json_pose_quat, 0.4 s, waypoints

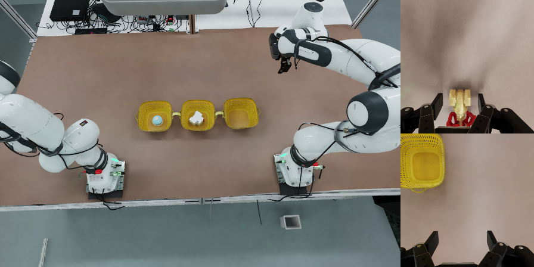R 432 -432 283, 4 3 -100, 100 3 4, 79. L 161 776 20, 18 -37 -91, 91 42 1, 60. Camera -303 -4 1197, 37 -1 -93, -3 -100 -1
{"right": {"position": [0.432, -0.432, 0.283], "rotation": [0.005, 0.697, 0.716, 0.025], "gripper": 0.079}, "left": {"position": [0.161, 0.776, 0.020], "rotation": [0.176, 0.527, 0.824, -0.109], "gripper": 0.060}}

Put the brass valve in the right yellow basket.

{"right": {"position": [0.436, -0.431, 0.287], "rotation": [0.004, 0.700, 0.713, 0.026]}, "left": {"rotation": [0.176, 0.527, 0.824, -0.110]}}
